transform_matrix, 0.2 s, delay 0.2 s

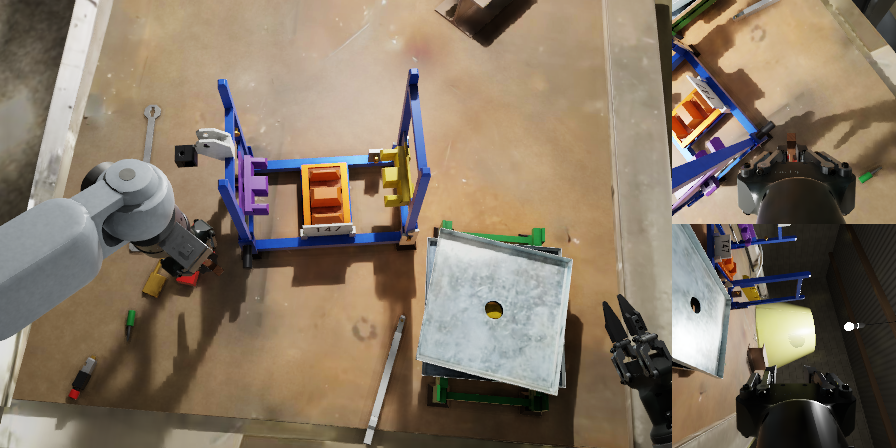R 376 -330 234, 91 41 0, 4 -10 99, 41. L 413 284 130, 2 -16 -99, -83 55 -11, 13. Camera 156 56 1149, 32 3 -95, 8 -100 0
right matrix: -0.410 0.044 0.911 0.376 0.906 -0.095 0.412 -0.330 0.105 0.994 0.000 0.234; gripper: 0.041
left matrix: -0.558 -0.830 0.017 0.413 -0.820 0.548 -0.164 0.284 0.127 -0.106 -0.986 0.130; gripper: 0.013

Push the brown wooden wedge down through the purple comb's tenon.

right matrix: -0.411 0.044 0.911 0.376 0.905 -0.096 0.413 -0.330 0.105 0.994 0.000 0.234
left matrix: -0.261 -0.963 -0.066 0.436 -0.862 0.263 -0.433 0.312 0.435 -0.056 -0.899 0.177; gripper: 0.000
